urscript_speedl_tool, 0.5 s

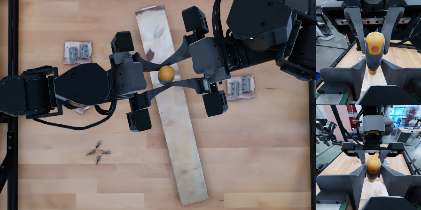R 18 485 68, -88 43 -21, -24 0 97, 31. L 12 522 67, 90 39 20, 22 0 -98, 32. Camera 750, 0 100 2, 100 0 0

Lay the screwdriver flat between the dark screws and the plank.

speedl(in_tool([-0.001, 0.000, 0.000, 0.00, 0.00, 0.00]), a=5) # right
rq_move(50) # right
speedl(in_tool([-0.001, 0.001, 0.000, -0.01, 0.00, 0.00]), a=5) # left
rq_move(196) # left
